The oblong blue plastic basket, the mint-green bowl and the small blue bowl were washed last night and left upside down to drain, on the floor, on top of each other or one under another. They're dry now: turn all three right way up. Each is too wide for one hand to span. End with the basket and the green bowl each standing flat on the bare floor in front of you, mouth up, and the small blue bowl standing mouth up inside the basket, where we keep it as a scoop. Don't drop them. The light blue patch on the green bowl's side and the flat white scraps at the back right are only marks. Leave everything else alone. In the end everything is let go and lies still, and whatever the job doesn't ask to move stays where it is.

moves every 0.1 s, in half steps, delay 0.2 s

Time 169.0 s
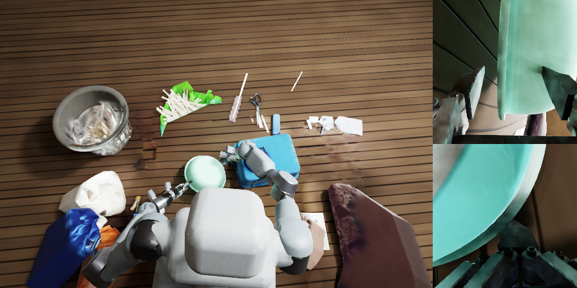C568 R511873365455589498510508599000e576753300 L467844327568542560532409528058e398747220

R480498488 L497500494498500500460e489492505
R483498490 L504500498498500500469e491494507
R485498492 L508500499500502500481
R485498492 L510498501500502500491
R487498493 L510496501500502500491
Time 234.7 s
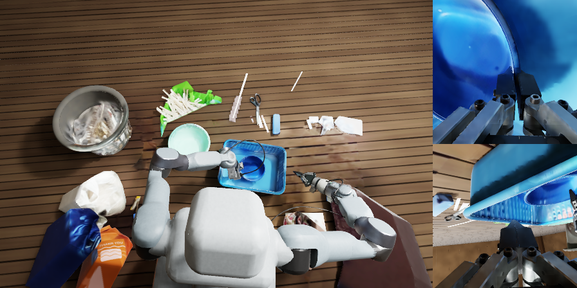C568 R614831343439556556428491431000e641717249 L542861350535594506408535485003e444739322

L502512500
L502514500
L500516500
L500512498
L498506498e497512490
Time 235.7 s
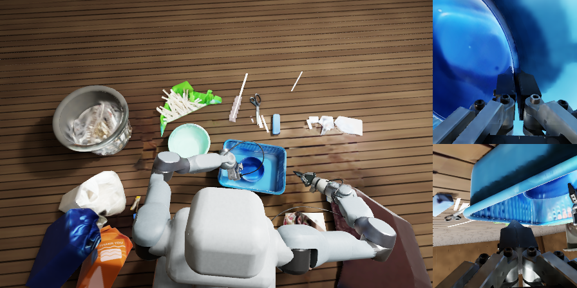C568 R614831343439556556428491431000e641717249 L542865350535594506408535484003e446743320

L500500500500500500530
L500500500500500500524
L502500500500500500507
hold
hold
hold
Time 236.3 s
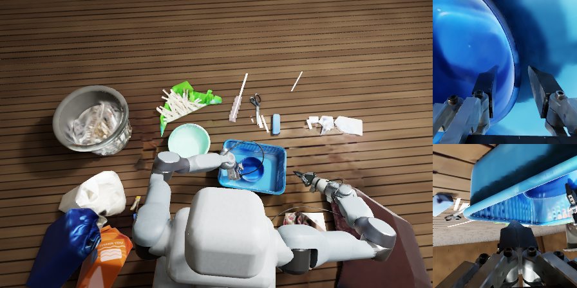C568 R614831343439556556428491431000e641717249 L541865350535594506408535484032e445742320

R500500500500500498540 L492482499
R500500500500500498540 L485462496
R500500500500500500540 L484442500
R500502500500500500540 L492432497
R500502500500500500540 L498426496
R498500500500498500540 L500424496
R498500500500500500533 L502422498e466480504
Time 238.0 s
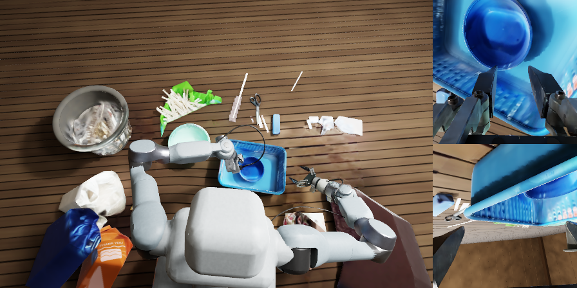C568 R614831343439556556428491431101e641718248 L536819349535594506408535484037e425725326

L504466502502500500540e494496501
L500474500500502500528
L502480500500500498515
L498484500
L500484498
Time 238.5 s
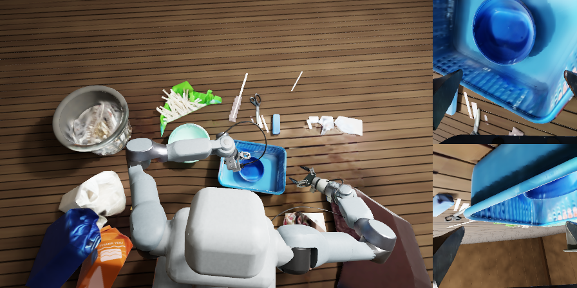C568 R615831343439556556428491431101e641718247 L537811349535594506408535484100e424723326

Re497510490 L500482500
Re497510490 L500482502
L500488502
L500494500
hold
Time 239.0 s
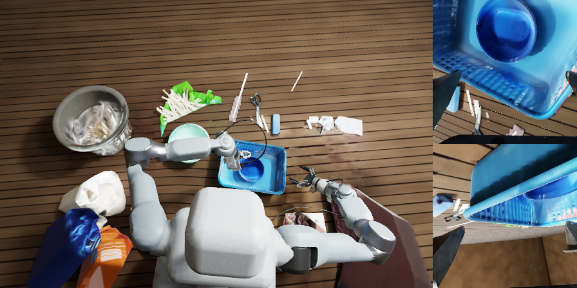C568 R614832343439556556429491431101e640719246 L537807349535594506408535484101e423721327

hold
hold
hold
hold
hold
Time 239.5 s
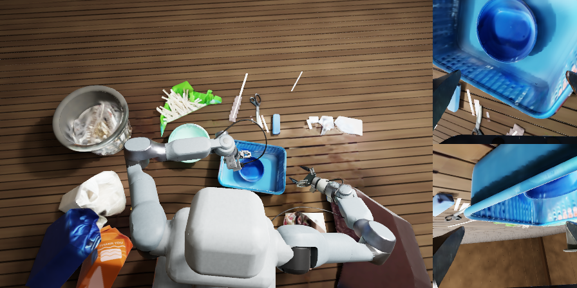C568 R615831343439556556428491431101e640719246 L537807349535594506408535484101e423721327

hold
hold
hold
hold
hold
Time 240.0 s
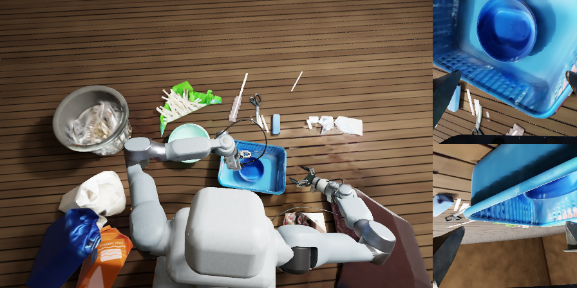C568 R615831343439556556428491431101e640719246 L537807349535594506408535484101e423721327

hold
hold
hold
hold
hold
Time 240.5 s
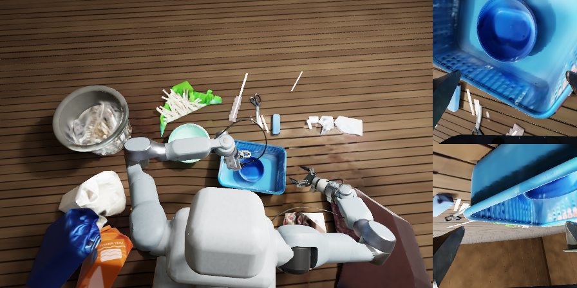C568 R614831343439556556429491431101e640719246 L537807349535594506408535484101e423721327

hold
hold
hold
hold
hold
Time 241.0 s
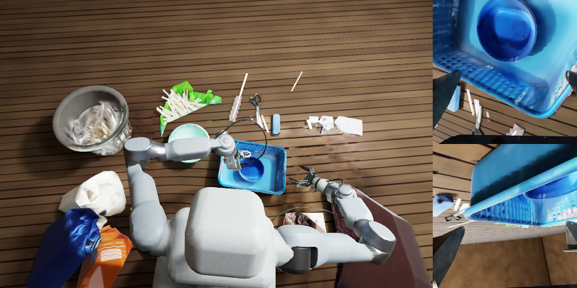C568 R614831343439556556429491431101e640719246 L537807349535594506408535484101e423721327

done
